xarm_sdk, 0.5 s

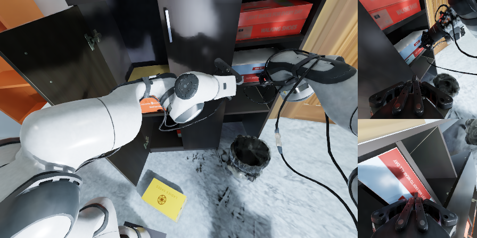R 814 -194 759, 73 42 -53, -68 39 -62, 0. L 624 -30 798, 76 -34 -56, -58 -75 -33, 0. Camera 48 2 1218, 64 25 -73, 24 -96 -12
right.set_servo_cartesian([813.5, -193.8, 758.9, -130.6, 34.9, -86.1])
right.set_gripper_position(0)
left.set_servo_cartesian([623.6, -30.3, 798.2, -149.6, -49.8, -61.8])
left.set_gripper_position(3)

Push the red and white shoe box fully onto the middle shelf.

right.set_servo_cartesian([833.5, -194.1, 767.7, -129.5, 36.6, -86.9])
right.set_gripper_position(1)
left.set_servo_cartesian([623.7, -30.1, 798.1, -149.7, -49.8, -61.7])
left.set_gripper_position(0)
